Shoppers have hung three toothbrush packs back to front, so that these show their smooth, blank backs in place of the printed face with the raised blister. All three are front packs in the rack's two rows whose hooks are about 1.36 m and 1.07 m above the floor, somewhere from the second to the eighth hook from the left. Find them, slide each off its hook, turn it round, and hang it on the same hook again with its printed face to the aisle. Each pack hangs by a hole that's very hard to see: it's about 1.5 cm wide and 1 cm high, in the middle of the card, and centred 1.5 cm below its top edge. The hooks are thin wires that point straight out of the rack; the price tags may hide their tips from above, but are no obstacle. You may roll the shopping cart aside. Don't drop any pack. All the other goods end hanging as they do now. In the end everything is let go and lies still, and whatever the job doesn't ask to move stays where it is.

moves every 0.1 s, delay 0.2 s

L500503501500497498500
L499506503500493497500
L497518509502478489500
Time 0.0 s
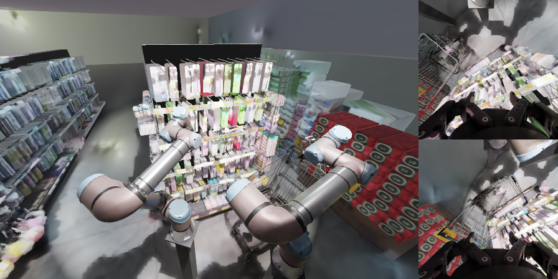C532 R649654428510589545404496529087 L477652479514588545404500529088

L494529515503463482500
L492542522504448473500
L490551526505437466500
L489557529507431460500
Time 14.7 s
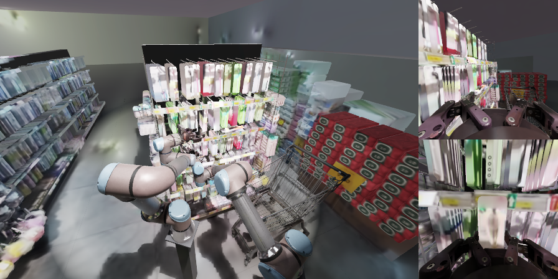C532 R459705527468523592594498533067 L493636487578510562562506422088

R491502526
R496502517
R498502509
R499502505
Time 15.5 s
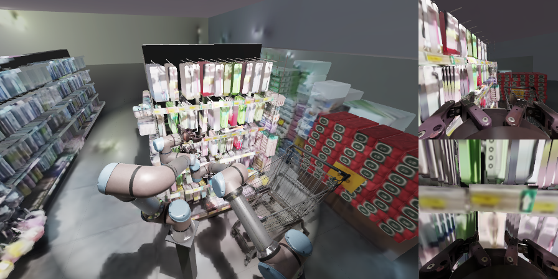C532 R455706536469523592595498532067 L493636487578510562562506422088

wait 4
R500500500
R500500501
R500500502
R500500503
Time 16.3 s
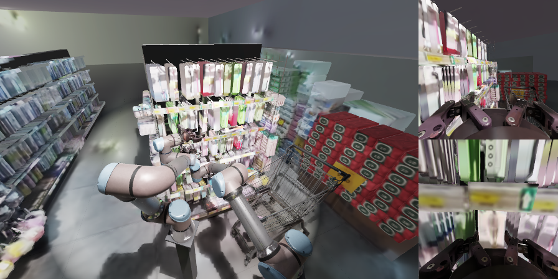C532 R456707536469523592595498532067 L493636487578510562562506422088

R499500504
R499500504
R498501504
R498501504
R498501505
R498501505
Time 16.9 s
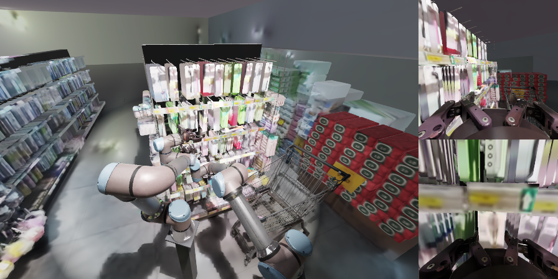C532 R455706537469523592595498532067 L493636487578510562562506422088

R498501505
R498501505
R498501505
R499501505
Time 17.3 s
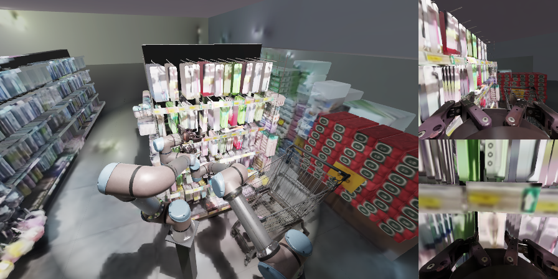C532 R455706538469523592595498532067 L493636487578510562562506422088

R499501504
R499501504
R498501504
R498501505
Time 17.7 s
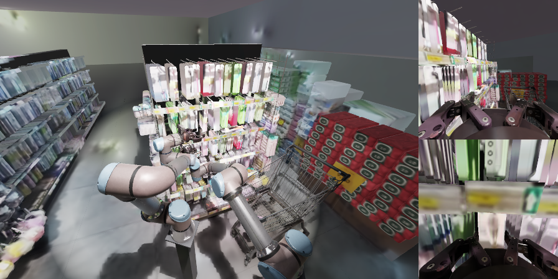C532 R455706539469523592595498532067 L493636487578510562562506422088

R498501504
R498501504
R498501504
R498501505
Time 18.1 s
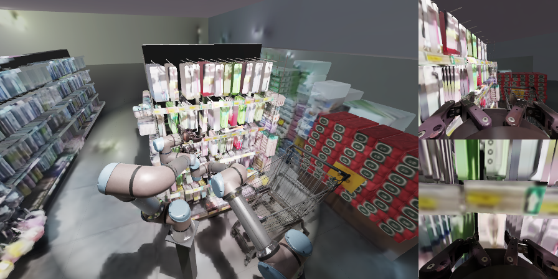C532 R455706539469523592595498532067 L493636487578510562562506422088

R498501505
R499501505
R499501505
R499501505
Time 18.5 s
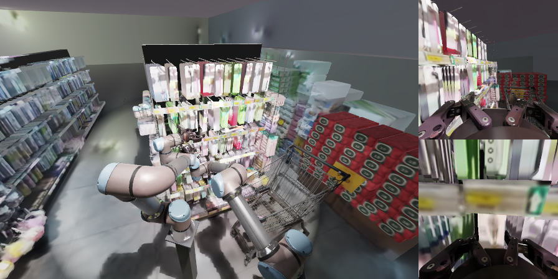C532 R454706540469523592595498532067 L493636487578510562562506422088

R499501504
R499501503
R499501502
hold
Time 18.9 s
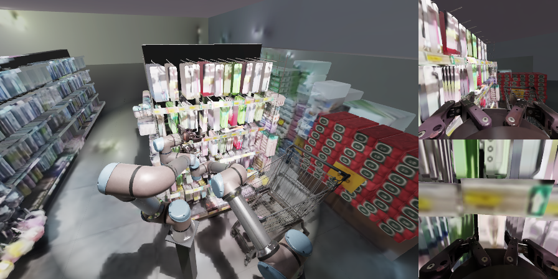C532 R454706541469523592595498532067 L493636487578510562562506422088

hold
hold
hold
hold
